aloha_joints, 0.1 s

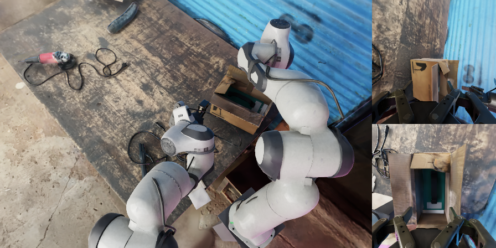R joints -2 1 -40 -114 0 115 -64, 418 -640 314, 0 0 -100, 38 -92 0, 88. L joints -40 28 -23 -98 -97 179 21, 458 -385 286, 32 -78 -54, 19 -50 84, 83. Camera 86 7 1222, 35 -27 -90, -60 -80 0
[-0.697, 0.484, -0.407, -1.713, -1.696, 3.126, 0.361, 0.94, -0.030, 0.018, -0.699, -1.997, 0.003, 2.002, -1.119, 1.00]

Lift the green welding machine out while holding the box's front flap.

[-0.726, 0.555, -0.403, -1.613, -1.716, 3.149, 0.389, 0.94, -0.030, 0.013, -0.698, -2.002, 0.001, 2.004, -1.116, 1.00]
